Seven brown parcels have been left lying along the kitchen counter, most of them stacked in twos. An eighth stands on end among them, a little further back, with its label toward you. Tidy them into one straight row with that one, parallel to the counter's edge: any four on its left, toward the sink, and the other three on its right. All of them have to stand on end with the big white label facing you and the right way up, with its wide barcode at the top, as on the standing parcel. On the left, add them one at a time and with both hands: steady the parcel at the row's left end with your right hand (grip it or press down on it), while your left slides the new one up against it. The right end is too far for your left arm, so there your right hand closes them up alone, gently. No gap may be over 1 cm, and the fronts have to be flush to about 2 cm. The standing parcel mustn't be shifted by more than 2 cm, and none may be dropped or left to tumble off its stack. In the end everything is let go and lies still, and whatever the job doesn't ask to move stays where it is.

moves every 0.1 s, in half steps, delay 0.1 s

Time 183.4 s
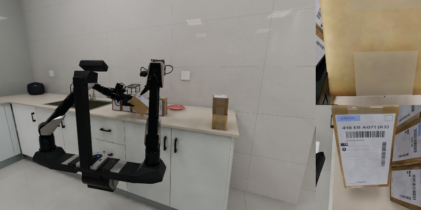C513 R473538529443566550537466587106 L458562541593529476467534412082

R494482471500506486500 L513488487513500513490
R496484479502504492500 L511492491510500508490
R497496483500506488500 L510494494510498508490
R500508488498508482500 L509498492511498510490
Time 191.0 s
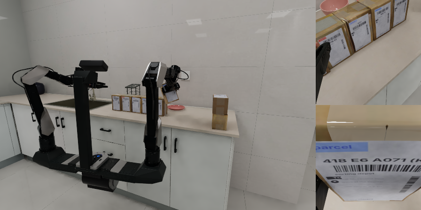C513 R523543533504551586595471512082 L401526540586513549549506413105

R550542528520530513490 L452466499493480485500
R538554535516528514490 L472484501497490492500
R531562542511528514490 L491498501
R513550529505518511490 L498504501
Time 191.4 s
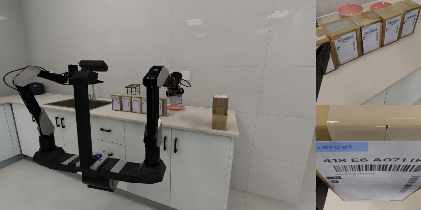C513 R532550540520539590597480487082 L395522539582508556556501417105

R501552532505516511490
R501552539508522514490
R494552536505516511490
R488560533503516512490
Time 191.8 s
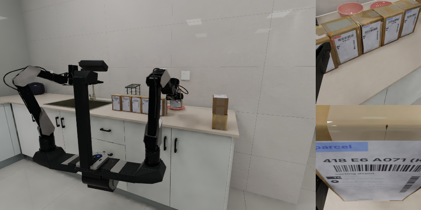C513 R533559547528537589596490474082 L395522539582509556556501417105

R487552532507518512490
R484542527505510509490
R487544517500508507490
R491536512501508506490
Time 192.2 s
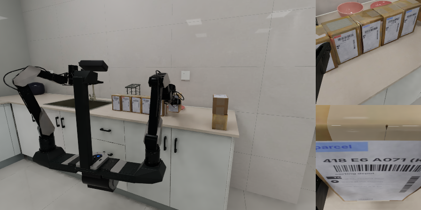C513 R531567552535535587593498463082 L395522539582509556556500417105

R489532509502506503490
R493530504
R496526500
R497522499
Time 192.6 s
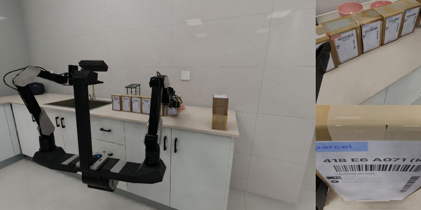C513 R530572553537534586592500461083 L395522539582509556556500417105

R499520498
R499518498
R499518498
R499518498
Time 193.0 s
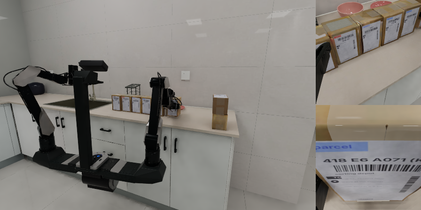C513 R530575553537534587592500461083 L395522539582509556556501417105

R499512498
R499506498
hold
hold
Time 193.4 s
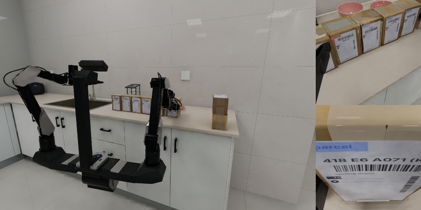C513 R530576553537534586592500461083 L395522539582509556556501417105

R499500498500500500515
R499500498500500500515
R500502500500500500512
hold
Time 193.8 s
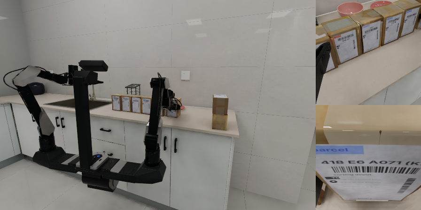C513 R530575553537534587592500461096 L395522539582509556556501417105

hold
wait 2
R492484484
R486466466
R479442452
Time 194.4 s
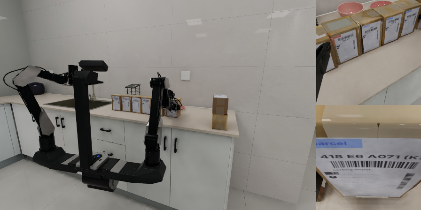C513 R529575551537536586592500461097 L395522539582509556556501417105

R476428446
R479436452506498501500
R486446459507496503500
R500468462506490506460
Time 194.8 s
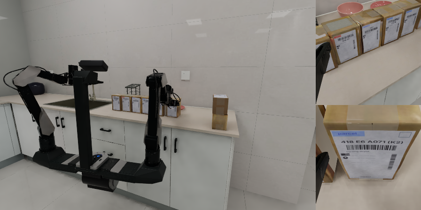C513 R525564542535534587593501462097 L395522539582509556556501417105

R512480462508486509460
R535502462503482505460
R550518462500476500460
R566530471500480496460
